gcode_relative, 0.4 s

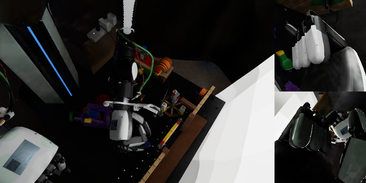R 429 -281 216, -1 42 -91, -100 -2 0, 22, tips 38 96 69, 40 48 74, 24 75 5, 40 72 -8, 55 71 -20. L 556 -79 47, 47 11 -87, 23 -97 1, 30, tips 17 -100 81, 18 -44 83, 14 -73 18, 31 -74 7, 48 -74 -3. Camera 628 -214 665, -28 38 -88, 80 59 0

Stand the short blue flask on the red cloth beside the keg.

T1 G91 G1 X0.0 Y0.0 Z0.0 A0.0 B0.0 C0.0 S28.1
T2 G91 G1 X6.1 Y2.6 Z-16.9 A0.0 B0.0 C0.0 S35.5
